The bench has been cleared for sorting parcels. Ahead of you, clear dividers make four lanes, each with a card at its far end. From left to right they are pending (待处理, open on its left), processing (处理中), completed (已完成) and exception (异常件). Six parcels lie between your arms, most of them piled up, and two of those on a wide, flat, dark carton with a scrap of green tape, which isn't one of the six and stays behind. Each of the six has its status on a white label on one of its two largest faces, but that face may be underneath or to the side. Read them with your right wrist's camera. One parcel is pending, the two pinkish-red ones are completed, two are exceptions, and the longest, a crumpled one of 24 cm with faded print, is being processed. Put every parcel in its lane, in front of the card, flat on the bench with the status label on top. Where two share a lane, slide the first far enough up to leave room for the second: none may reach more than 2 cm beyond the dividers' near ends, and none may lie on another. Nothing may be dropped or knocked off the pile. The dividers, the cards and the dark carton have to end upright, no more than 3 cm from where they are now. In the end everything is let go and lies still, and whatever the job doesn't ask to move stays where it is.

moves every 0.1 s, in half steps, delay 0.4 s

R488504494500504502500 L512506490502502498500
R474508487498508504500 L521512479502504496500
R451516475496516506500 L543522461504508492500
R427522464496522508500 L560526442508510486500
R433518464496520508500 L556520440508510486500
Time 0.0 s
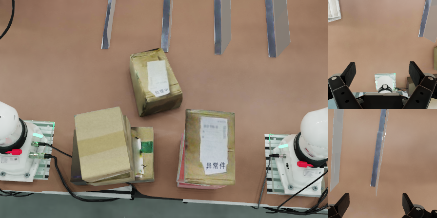C571 R627688450502600495600498507089e629624335 L375678446498599487600501490089e369622336

R429518458498522510500 L560520430510510484500
R425516454498524512500 L562522424509510482500
R418518446498528512500 L570528420509512482500
R414520442498528512489 L574534418509514480460
R412522440498528512489 L576536416509516480460
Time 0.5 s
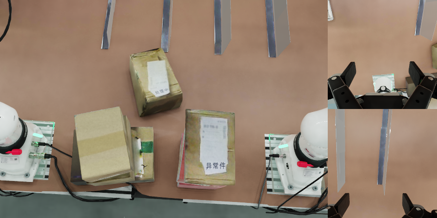C571 R618693447499600491600500498089e628624334 L382683441502599489599497486089e368620330

R412524440496530512490 L574536418511516480460
R439514452498522508500 L552524436510512484460
R439516454498522508500 L552524436509514482460
R433518452498524510500 L556526434509514480460
R420522446498528512500 L566532430509516478467
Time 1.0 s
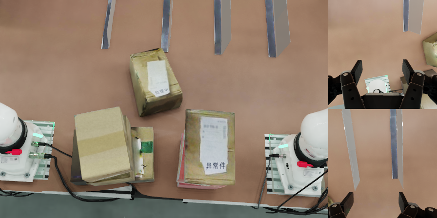C571 R604698439492599488598506482078e627623331 L394690430511599492597488479054e365619318

R416526440496530510500 L570536424509518478483
R414528438496530510500 L572538422509518478492
R416530438496530510500 L570536424509518478500
R441518452498522508500 L550522443507514482500
R443520452498522508500 L548524445507514482500
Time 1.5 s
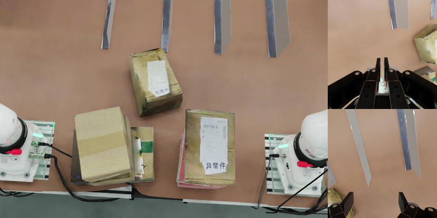C571 R591703433486598486594509469078e626622327 L404696420520598494594479472001e362619308

R439522450496524510500 L552526444507514480500
R426526446496528510500 L562532438507516476500
R445518456498522508500 L549522449505512482500
R443520452498522508500 L548524447505512482500
R439522450496524510500 L552526444505514478500
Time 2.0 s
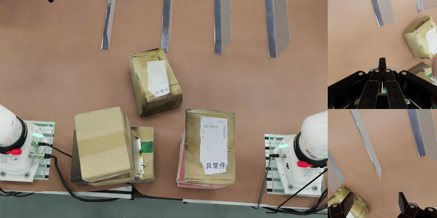C571 R577711425479596484588512454078e624621323 L415704410530595494588470463001e359621301

R430530444496528510500 L560532440507516476500
R449520453498520508500 L545524451507512480500
R449524451496522506500 L545526451505512480500
R445524452496524508500 L551528449505514478500
R434530446494528510500 L558534442505516474500
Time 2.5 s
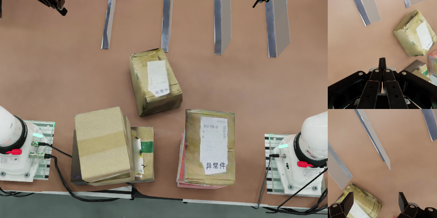C571 R567716419473595483582513444078e623620322 L423711403538592492582463457001e356621299

R451522455496520508500 L545524455503512480500
R451524453496520506500 L545528453503512480500
R447526452496524506500 L549528453503512478500
R436532446494528508500 L557536448503514474500
R453522455496522506500 L543528459503512480500
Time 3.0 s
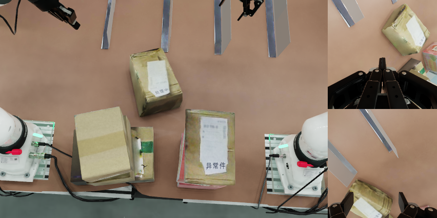C571 R557724412468593482575513435078e622620320 L432719395546588489575455451001e354622298

R453526453496520506500 L543534461501512480500
R451530455494522508500 L549540463501512480500
R441538450494526508500 L559550458499514476500
R455528459496520506500 L545542469500512484500
R453532459494522506500 L545550469500512484500
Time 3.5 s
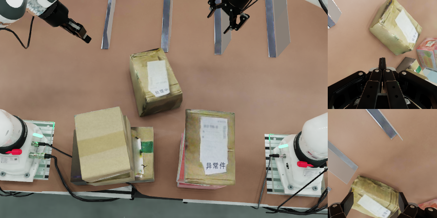C571 R547731405463591482567512426078e621620319 L440726387554583485566448446001e353622301

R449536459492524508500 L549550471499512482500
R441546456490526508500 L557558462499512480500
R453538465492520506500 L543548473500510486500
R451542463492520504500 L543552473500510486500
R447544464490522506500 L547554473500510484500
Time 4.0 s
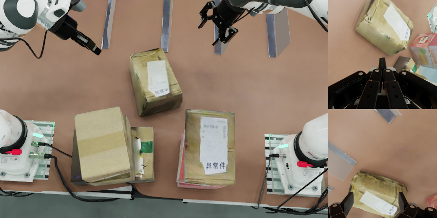C571 R538737398457589483557512419078e619620319 L448733380562576480555440443001e354620307

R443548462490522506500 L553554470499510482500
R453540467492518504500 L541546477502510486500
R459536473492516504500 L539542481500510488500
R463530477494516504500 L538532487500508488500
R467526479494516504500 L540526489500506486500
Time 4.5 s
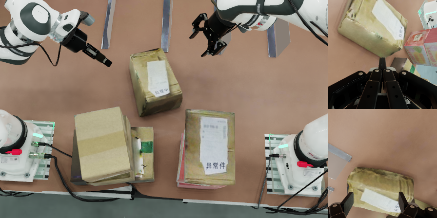C571 R529746389451586483546509412078e617621321 L457744372568568474544433441001e362619317

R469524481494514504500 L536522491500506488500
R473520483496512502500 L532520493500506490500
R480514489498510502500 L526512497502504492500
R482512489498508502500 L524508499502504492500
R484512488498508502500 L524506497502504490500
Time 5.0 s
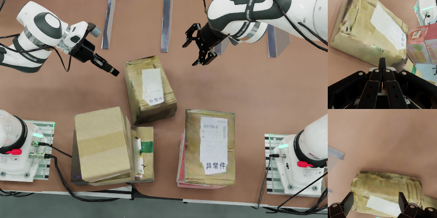C571 R523752385449584483540506409078e614622324 L462751368570565470539430440001e370619323

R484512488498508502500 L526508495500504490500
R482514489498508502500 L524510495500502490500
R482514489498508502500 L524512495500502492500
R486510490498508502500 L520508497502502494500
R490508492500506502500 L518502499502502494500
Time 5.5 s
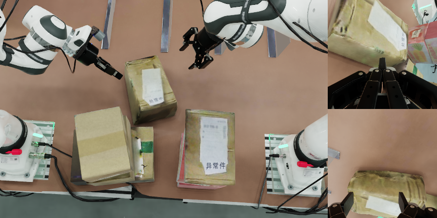C571 R521753384447583483538505408078e613623326 L464753366571563469536429439001e374620326

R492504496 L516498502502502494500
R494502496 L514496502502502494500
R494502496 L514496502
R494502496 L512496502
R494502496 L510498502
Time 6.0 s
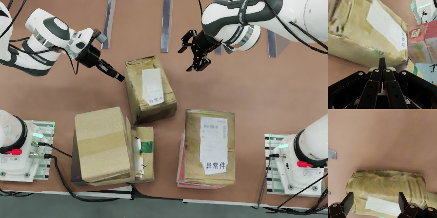C571 R520755383447583483536504407078e612623326 L465755366572562468534428439001e377620328

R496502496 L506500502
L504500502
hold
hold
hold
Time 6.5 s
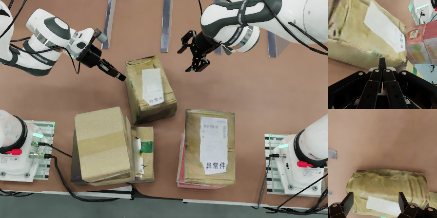C571 R519755382446583484534504406078e612623326 L466755366573560468532428438001e377620328

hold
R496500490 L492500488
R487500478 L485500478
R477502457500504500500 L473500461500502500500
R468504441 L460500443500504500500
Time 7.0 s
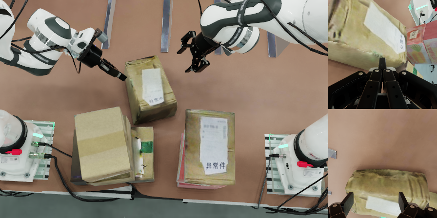C571 R519755382446583484534505406078e612623326 L467755366573560468532428438001e378621329

R472528447 L465514449
R481550463 L475524459
R489574482 L487536472
R492592496 L495552482
R490582502 L498552488
R480582505 L502562492
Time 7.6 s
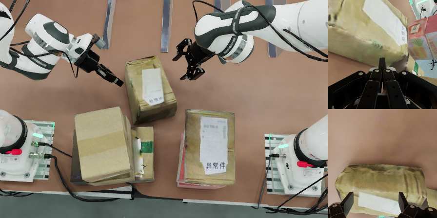C571 R514758373445582486533505406078e610624327 L463758361572560467531428438001e379621329

R468578509 L508566498
R454560505 L522556501
R444546504 L532546503
R442524502 L538528503
R442506502 L538516501
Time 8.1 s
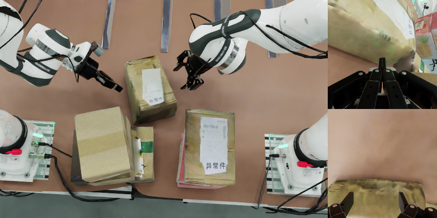C571 R515774371447583486533505406078e604629335 L462766359574559468531428438001e385623333

R446496502 L534504501
R448490501498502504500 L530500501
R446484500496502506500 L530494503498500500500
R444480496494502508500 L532490503496500498500
R438476492494502510500 L534486505496498498500
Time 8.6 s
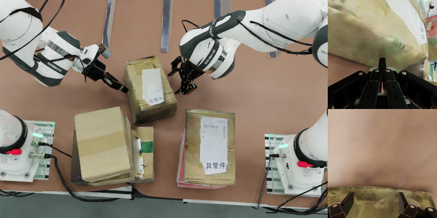C571 R508780370447583485534505406078e599635342 L469772361573560467530428437001e393626337

R424468486492500512500 L544482509496498496500
R413460480490500514500 L552474513496498494500
R403454475490498516500 L560468516496496492500
R411434473490498514500 L552444515496496492500
R417416470490498512500 L544422513496496492500
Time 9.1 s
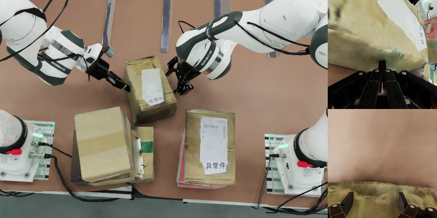C571 R507780370446583485534505406079e598635342 L470772362573560467530429437001e394626338

R417398472490500512500 L540404515496496490500
R415380470492500512500 L534384515496498490500
R415384470492500512500 L536390511498500488500
R409384471492498512500 L532392507498500488500
R405388473492498512500 L528400505496500488500
R407402471492496514500 L530414503496502490500
R411412471492496514500 L534424501496502492500
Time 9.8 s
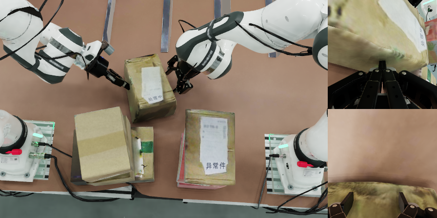C571 R506775371447584487531505405079e599633339 L470766364574559468530428437001e391625336

R415420470492494514500 L540432499496502492500
R417426468490494514500 L542438499496502492500
R419426468490494512500 L542440499496500492500
R417426468490494512500 L542440499496500492500
R417426468490494514500 L542440499496502492500
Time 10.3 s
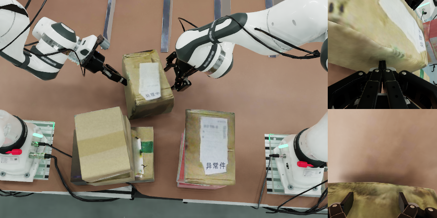C571 R505771371446584488529505405079e601631336 L468762365575558468529428437001e386623334

R417426470490494514500 L542440499496502492500
R419426470492494514500 L542440499496502492500
R411424477492490512500 L536440501496502492500
R406420485492486512500 L530440503496504490500
R396420491492494510500 L520444513498506486500
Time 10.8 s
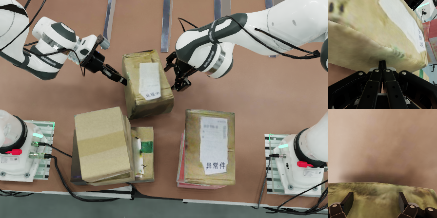C571 R505771371447584488529505405079e601631336 L468762365575558468529428437001e385623334

R386420495492504510500 L513446524498506484500
R378422501492514510500 L503452538497504482500
R372424510494518510500 L499458546499504480500
R369422520496522508500 L497460550499508480500
R367422526498524508500 L497462550497510482500
R379430521498518510500 L509466538498512486500
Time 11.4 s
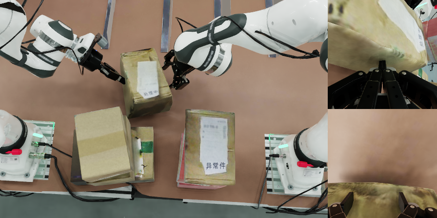C571 R501769373448585489526504404079e600631335 L464760368576555467526427437001e384623335

R381440523498514512500 L515472530496512488500
R383450523498510512500 L519476519496514490500
R387456519498508512500 L522478511496514492500
R390464517498504512500 L528484505496512492500
R394470513498502514500 L534488499496510492500
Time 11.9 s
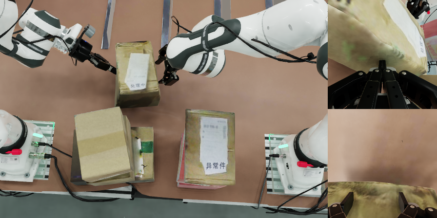C571 R495764377448585497513504401079e597632334 L457759377580550467520425437001e384624340

R398472511498500514500 L538490495496508492500
R400472511498500514500 L540490493496508490500
R400466509498498514500 L542482491496506490500
R402464509500498516500 L546482491496504490500
R404464511500496516500 L548482491496504490500
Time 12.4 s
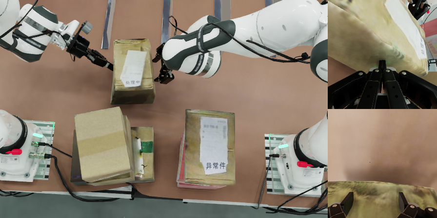C571 R492767379448586498510504401079e595633335 L455762380579550465519426436001e386626343

R404464511501496518500 L552480491496502488500
R406460511501498518500 L552476491496502488500
R406456509501498518500 L552472491494502488500
R406450509498498516500 L554468490494502488500
R406448509498498516500 L554466490496502488500
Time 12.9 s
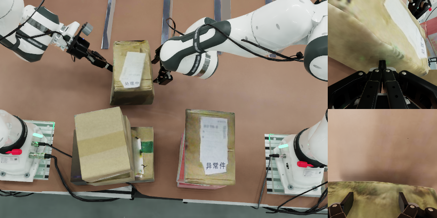C571 R491770379449586498510504401079e593635338 L454765380579550465519426436001e388627345

R406446509499498518500 L554466492496502488500
R406444509499498518500 L552464493496502488500
R406444509499498518500 L552464493496502488500
R406444509499498518500 L552464491496502490500
R406446509499498518500 L552466491496502490500
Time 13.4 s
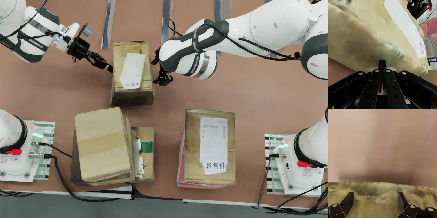C571 R491771379449586499510504401079e593636339 L454766380579550465518426436001e390629347

R414444510498504516500 L556466494494508490500
R422444512498510516500 L562466500494514492500
R427444524496512516500 L566466512492518492500
R429446532496510516500 L569468520492520494500
R423446550496506516500 L563470530490518496500
R420448564496502514500 L559472538490512496500
R410456565498500516500 L549482535490510496500
R400464559498498516500 L543490525490508494500
R397472541498496516500 L540498507488506496500
R397474527499496518500 L542504493490506496500
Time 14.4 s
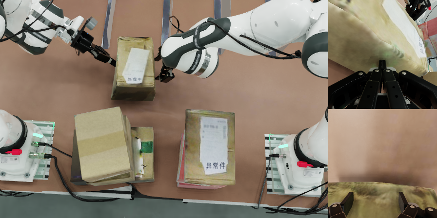C571 R495771385449586502504505400079e593637340 L458765388578550462514427434001e392631350

R402476519498494516500 L544504483490506496500
R406474515498496516500 L545500481492506494500
R410468515498496516500 L545496481494506494500
R414466514500496516500 L546492483494506492500
R416464514500496516500 L546490485494504492500
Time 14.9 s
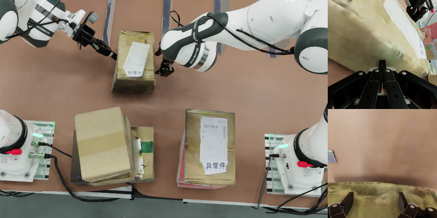C571 R494775391449586502503504400079e592640343 L457769394578550462515426435001e396635355

R418466514500498516500 L546490485496504492500
R420468514500498516500 L544492487496502492500
R420464514500498516500 L542490487496502492500
R420460514500498516500 L542490487496502494500
R418456514498498516500 L540490487496502494500
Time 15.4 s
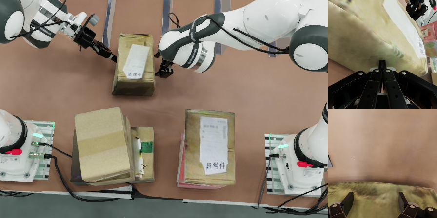C571 R494779390449586501504504400079e591642346 L456772394577550460515426435001e397637357

R418456514498498516500 L540490487494502494500
R418456514498498516500 L540490487494502494500
R420456514498498516500 L540490487494502494500
R420456514498498516500 L540490487496502494500
R420456514498498516500 L540490487496502494500
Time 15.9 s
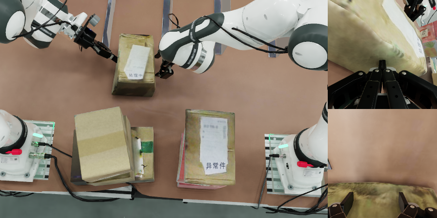C571 R494780390449586502504504400079e590643346 L457772394577550460514426435001e398637357

R420456514498498516500 L540490487496502494500
R440468510500500512500 L530492491
R460478507500500508500 L520494493498500498500
R480490505500500504500 L510498496
R500500500500500500500 L500500500500500500500
R516486498 L482492495496500504500
R532474495 L466484489494500510500
R542454491 L461464473489498522500
R550432487 L457444453481496533500
R548416483 L470420435479494543540
R545408477 L482404418481492549540
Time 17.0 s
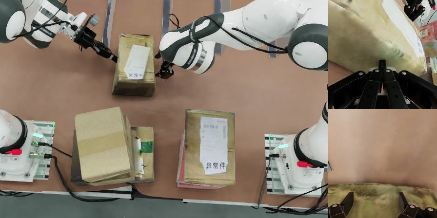C571 R495780390449586502503504400079e591642346 L456772394577550461514426434001e397636356

R539408471 L493400408485488550540
R537412469 L501402404489484550540
R535416471 L505412404495482550540
R535422473 L507422408501480550529
R533426475 L510434416509476550517
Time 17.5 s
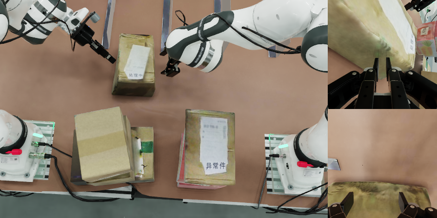C571 R501771390449586504504507400079e596636341 L454763388566562456534424444029e389629346

R531430477 L514442424515474548500
R529436479 L514452432519472543500
R527440479 L516460440523472541500
R527446479 L515472448527470539500
R525450481 L515480454529470537500
